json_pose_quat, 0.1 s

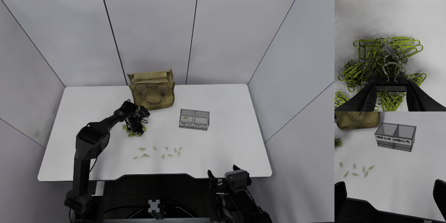R 101 -261 252, 82 22 -52, 20 -97 -10, 99. L 390 125 28, -1 1 -100, -78 -63 1, 32. Camera -92 -46 1030, 51 0 -86, -1 -100 0
{"right": {"position": [0.101, -0.261, 0.252], "rotation": [0.091, -0.870, -0.066, -0.480], "gripper": 0.099}, "left": {"position": [0.390, 0.125, 0.028], "rotation": [0.001, -0.902, 0.432, 0.008], "gripper": 0.032}}

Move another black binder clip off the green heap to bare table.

{"left": {"position": [0.391, 0.125, 0.050], "gripper": 0.026}}
